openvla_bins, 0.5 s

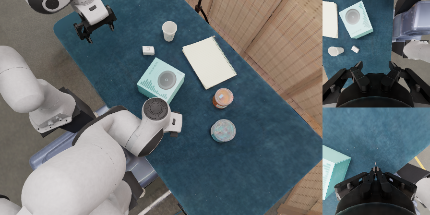R -15 93 878, 0 27 96, -12 96 -27, 3. L -228 -276 774, 1 28 96, -81 57 -16, 85. Camera 968, 0 -28 -96

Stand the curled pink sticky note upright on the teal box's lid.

128 127 128 128 128 128 0 128 128 128 128 128 128 255
